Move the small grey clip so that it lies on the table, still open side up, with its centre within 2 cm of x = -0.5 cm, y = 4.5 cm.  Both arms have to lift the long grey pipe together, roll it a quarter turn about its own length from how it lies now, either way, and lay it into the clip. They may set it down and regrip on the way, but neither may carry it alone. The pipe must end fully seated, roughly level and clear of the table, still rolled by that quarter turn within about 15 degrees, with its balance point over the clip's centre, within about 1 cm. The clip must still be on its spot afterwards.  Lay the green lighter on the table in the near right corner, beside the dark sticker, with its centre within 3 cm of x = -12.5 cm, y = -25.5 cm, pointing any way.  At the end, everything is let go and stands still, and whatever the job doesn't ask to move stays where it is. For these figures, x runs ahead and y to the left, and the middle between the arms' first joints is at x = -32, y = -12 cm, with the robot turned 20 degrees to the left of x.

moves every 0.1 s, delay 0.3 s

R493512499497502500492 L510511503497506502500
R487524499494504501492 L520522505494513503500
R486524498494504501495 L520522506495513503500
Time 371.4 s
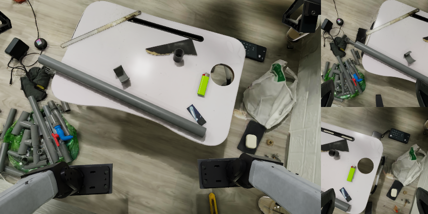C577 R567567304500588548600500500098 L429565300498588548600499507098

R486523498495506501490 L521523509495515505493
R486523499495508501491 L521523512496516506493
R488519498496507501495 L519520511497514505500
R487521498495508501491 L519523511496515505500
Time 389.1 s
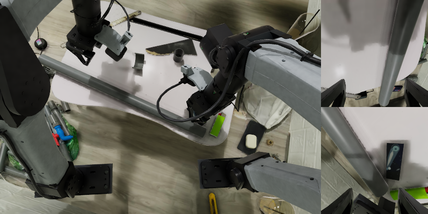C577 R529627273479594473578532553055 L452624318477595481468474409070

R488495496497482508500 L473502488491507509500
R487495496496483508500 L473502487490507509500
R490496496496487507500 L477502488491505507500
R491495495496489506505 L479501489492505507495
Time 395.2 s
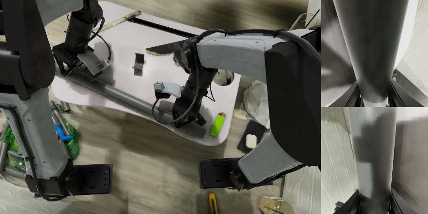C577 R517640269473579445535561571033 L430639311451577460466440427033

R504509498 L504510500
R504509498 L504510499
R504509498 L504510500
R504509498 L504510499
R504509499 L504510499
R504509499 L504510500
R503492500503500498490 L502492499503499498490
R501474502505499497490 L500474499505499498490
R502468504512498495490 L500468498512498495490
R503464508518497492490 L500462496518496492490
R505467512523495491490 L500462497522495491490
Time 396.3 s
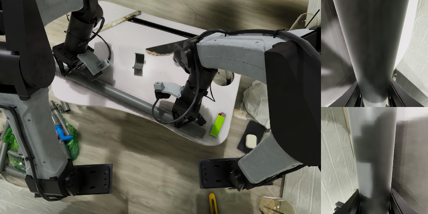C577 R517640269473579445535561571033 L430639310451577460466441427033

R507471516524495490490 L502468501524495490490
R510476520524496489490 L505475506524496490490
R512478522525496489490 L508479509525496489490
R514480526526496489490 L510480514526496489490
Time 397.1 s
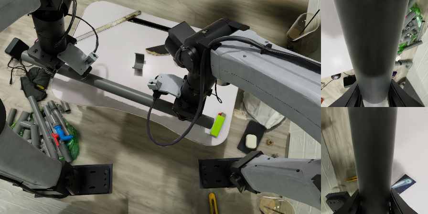C577 R519626273488595472535530588033 L429625308465592485466472410033

R516490541531496491490 L513486527530496490490
R515493542531496492490 L513486528531496491490
R515493542531496492490 L513486530531496492490
R515491544532496492490 L512485531532496492490
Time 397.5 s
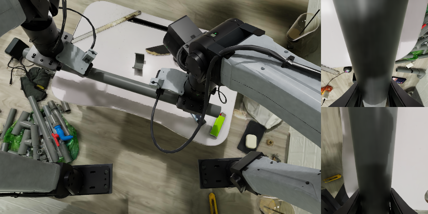C577 R523622281499600496532504595033 L432623311475597506469498405033

R515490545533496492490 L513483533533496492490
R515488546534496492490 L513482533534496492490
R516486546535496493490 L514480534534496492490
R516484547535497493490 L514479535535496493490
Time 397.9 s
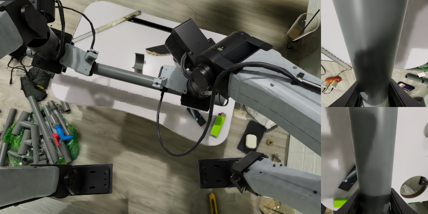C577 R526623288504599514528485595033 L434624313480595523474517405033

R516483548536497493490 L514477537536496493490
R515482549536496493490 L513477538537496493490
R514481548535496493490 L512475538536496494490
R511478542530497494490 L510472535531497495490
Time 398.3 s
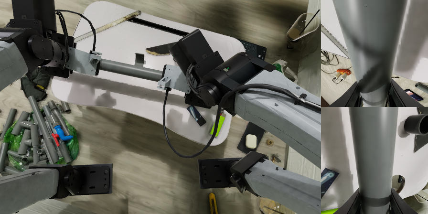C577 R530625296509592539521460589033 L436625317484588545480542411033

R508480537525498496490 L508473533526498496490
R506482531521499497490 L507475530522499497490
R506487526517499497490 L507480526518499498490
R506490522514500497490 L507485523515499498490
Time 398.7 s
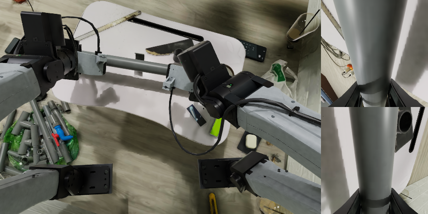C577 R534627303510583555515444581033 L439628321486579559486558419033

R506492520512500497490 L506488521513499498490
R505493518511500497490 L506490519513499498490
R506494518511500497490 L506490518512499498490
R505493517511500498490 L506489518512499499490
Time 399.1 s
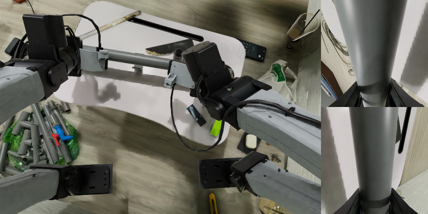C577 R535627308510577563514436575033 L440627325486573567487566426033

R504490516511500498490 L505485518512500499490
R503488514510500498490 L504483515511499499490
R503487513509500498490 L503482514510499499490
R503487512509500498490 L503483514510500499490
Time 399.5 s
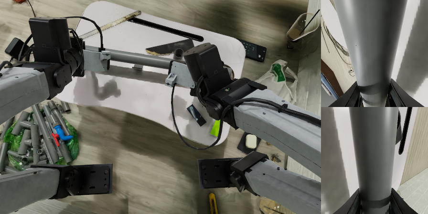C577 R536629310511575565514434574033 L441629326487572568488567427033

R504487512509500498490 L503483513510500499490
R503487511508500498490 L503483513510500499490
R503487511508500498490 L503484513509500499490
R503487511508500498490 L503483513509500499490
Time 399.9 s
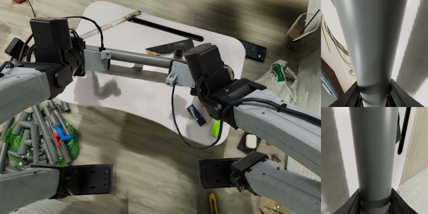C577 R536629310511575566513433573033 L441629327487571569488568427033

R503487511508501498490 L503483513509500499490
R503487511508501498490 L503483513509500499490
R503487511508501498490 L503483513509500499490
R504487511508501498490 L503483513509500499490
R504487511508501498490 L503483513509500499490
R504488510507501498490 L503485512509500499490
R504490508506501498490 L503486510507500499490
R504491506505501498490 L503488508506500500490
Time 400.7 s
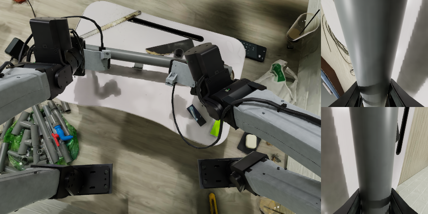C577 R536629311511574567513432573033 L441629327487570570488569428033

R504492505505501499490 L503489507506500500490
R504492505505501499490 L503489507506500500490
R504493505504501499490 L503490507505500500490
R503493504504501499490 L502490506505500500490
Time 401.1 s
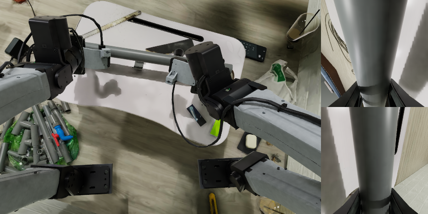C577 R536628312511572568513431571033 L441628328487569571489570430033

R503493504504501499490 L502490506505500500490
R503493504504501499490 L502490506505500500490
R503493504504501499490 L502491506505500500490
R503493504504501499490 L502490506505500500490
R503493504504501499490 L502490506505500500490
R503494503504501499490 L502491506505500500490
R503495503503501499490 L502491505504500500490
R503495502 L502492504504500500490
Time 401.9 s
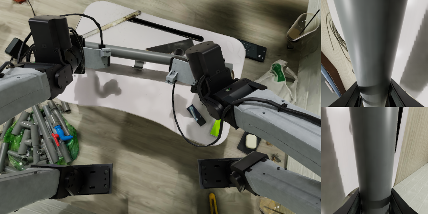C577 R536628313511572569513430571033 L441628328487568572489571430033

R503496502 L502493503503500500490
R502496502 L502493503
R502506499 L501503501
R502516496 L501513499
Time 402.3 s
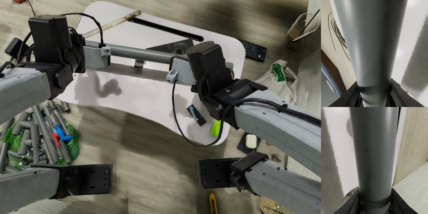C577 R536627313511571570513429570033 L441627329487567573489572431033

R502525496 L501522498
R501528498 L500526499
R500519501 L499516502
R500514502 L499511504503500500490
R500511502 L499508504504500500490
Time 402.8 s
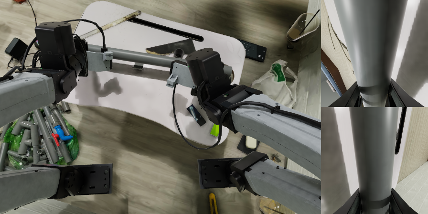C577 R537631312511570570513429569033 L442631328487567573489572432033

R501513501 L499510503503500500490
R501510501 L499508502
R501508500 L499505502
R502508498 L499505500
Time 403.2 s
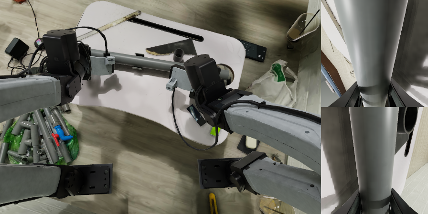C577 R537637311511570570512429569033 L442637328487567573489572432033

R502510496 L499508498
R503513494 L499511496
R503514493 L499512495
R503514492497501499490 L498512494
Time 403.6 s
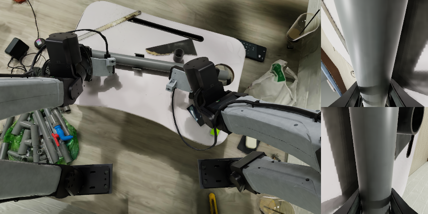C577 R537639312511569572512427567033 L442639328487565575489574433033

R503513491496501499490 L498513493497500500490
R503513491495501499490 L498513492496500500490
R503513491495500499490 L498513492496500500490
R503513491494500499490 L498513492496500501490
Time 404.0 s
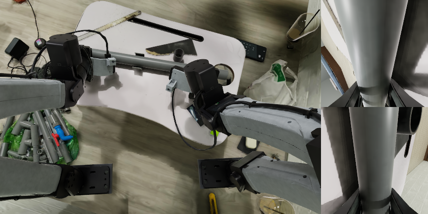C577 R537639313512566574512425565033 L442639329487563577489576436033

R502513490494500499490 L499513492495500501490
R502513490494500499490 L498513492495500500490
R502513490494500499490 L498513492495500500490
R503513490494500499490 L498513491495500501490
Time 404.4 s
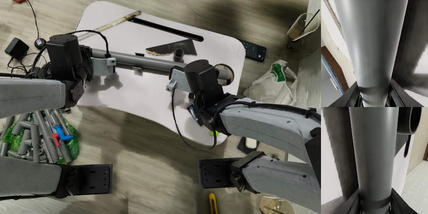C577 R537639313512566575512425564033 L442639329488562577489576436033

R503513490494500499490 L499513491495500501490
R502513490494500499490 L498513492495500500490
R503513490494500499490 L498513492495500501490
R503513490494500499490 L498513492495500501490
R502513490494500499490 L498513492495500500490
R503513490494500499490 L498513492495500500490
R503513490494500499490 L498513492495500501490
R503513490494500499490 L499513492495500501490
R503513490494500499490 L498513492495500501490
R502513490494500499490 L498513491495500501490
R502513491494500499490 L498513491495500501490
R502512491495500500490 L498513491495500501490
R502512492495500500490 L498513491495500501490
R502512492495500500490 L498513492495500501490
R502512491495500500490 L498513492495500501490
R502512491495500500490 L498512491495500501490
R502512491495500500490 L498512491495500501490
R502512491495500500490 L498510493495500501514
R502512491495500500490 L499507494495500500500
R502512491495500500490 L499505494495500500500
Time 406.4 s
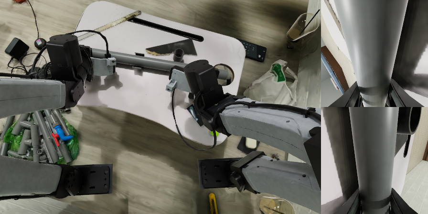C577 R537639313512565575512424564033 L442639329488562577489577437033

R502512491494500500490 L499506491492500501493
R502512491494500500490 L499503489492500501500
R502512491494500500490 L499498488493500500500
R502509493495501500514 L498491485495500500510
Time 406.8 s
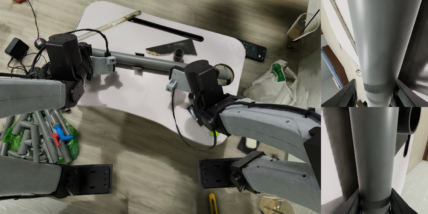C577 R537639313512565575512424564033 L442637330488560579489578438044

R501507494495501499500 L498485484496500500510
R501504494494500499500 L498481484498500500508
R499506491492499500494 L498482484
R499502489493499500500 L497485484
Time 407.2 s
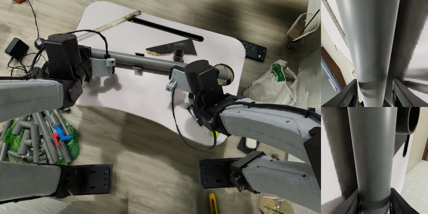C577 R537639313512565575512424564035 L442638328487564576489575435043

R498498489494500501500 L497486483
R496491488496500502510 L498485484498500500505
R494486487497500502510 L497484484499500499505
R492478483499501503516 L497485484499500499505
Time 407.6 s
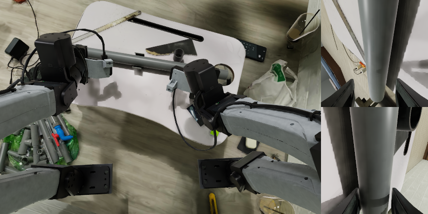C577 R538638312514566574511425565040 L442632324487564575488575434050

R492473483500502504510 L497488485
R494471488502503504505 L497491487
R497472492503504504500 L497493489
R497476493502505503500 L497494490
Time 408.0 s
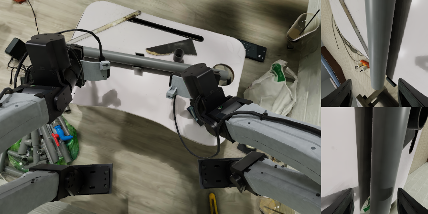C577 R537636306513570570507429570056 L441626320487564576488575435056

R497477495503504503500 L497494492
R496477498504504504500 L498494493
R497478500504504504500 L498494494
R495478501504504504500 L499494495
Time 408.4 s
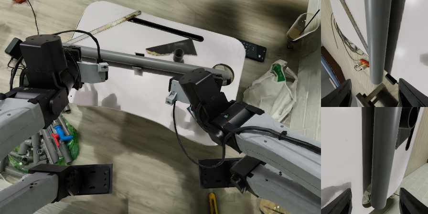C577 R536631300512571569507430571058 L441625318487565575488574434057

R494478502505504505500 L499494495
R494478502505504505500 L498494495
R495478503506504505500 L498493496
R495480505506504505500 L499494497
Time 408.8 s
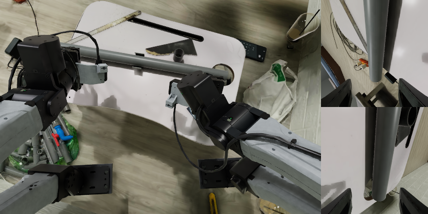C577 R536629298513572568506431572058 L440624316487565574488573433057

R495482507506504505500 L499495497
R495483508506504506500 L499495498
R494483509506503506500 L499495498
R493483510506503506500 L499495498
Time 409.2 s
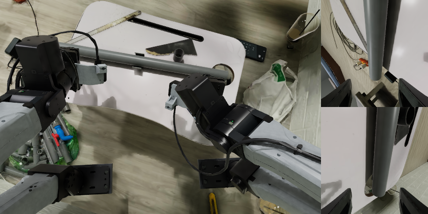C577 R536628296514572568506431572058 L440624316487566574488573433057

R493483510506503506500 L499495499
R493483510506503506500 L499495499
R493483510506503506500 L499495498
R493483510506503506500 L499495499
R494485508506503505500 L500495499
R496490505504502504500 L500495499
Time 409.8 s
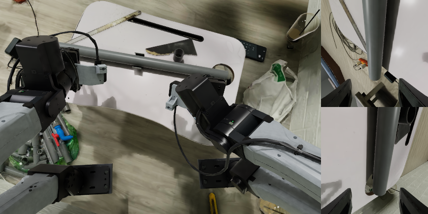C577 R536627296514572568507431572058 L440624316486566574488573433057

R498495503503501502500 L499495499
R498497502 L500495499
R498497502 L500495498
R498497502 L500495499
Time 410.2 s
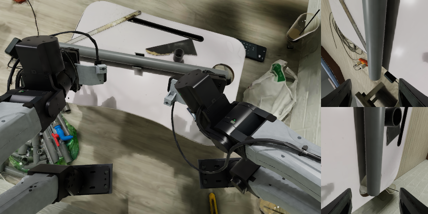C577 R535624298513570570511429569058 L440624316486566574488573433057

R498497502 L499495499
R498497502 L499495498
R498497502 L500495499
R498498502 L500495498
R498498502 L499495499
R498499501 L500495499
L500495499
L499495499
L499495499
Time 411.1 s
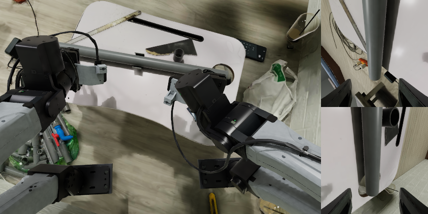C577 R535624298513569571511428568058 L440624316486566574488573433057

L500495499
L500495499
L500495499
L499495499
L499495499
L500495499
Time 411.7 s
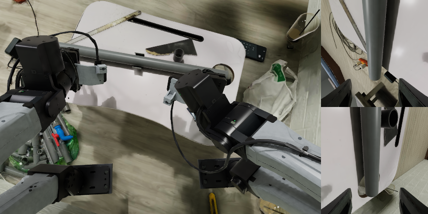C577 R535623298513569571512428568058 L440624316486566574488573433057

L500496499
L500496499
L501496499
L501496499
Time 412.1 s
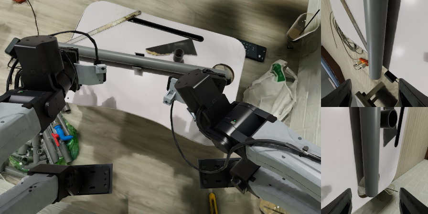C577 R535623298513569572512427568058 L440623316486566574488573433057

L500496499
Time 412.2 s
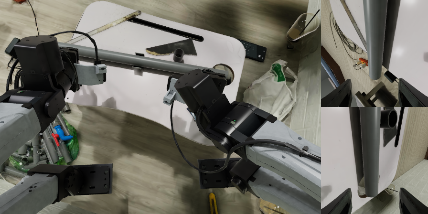C577 R535623298513569572512427568058 L440623315486566574488573433057

done
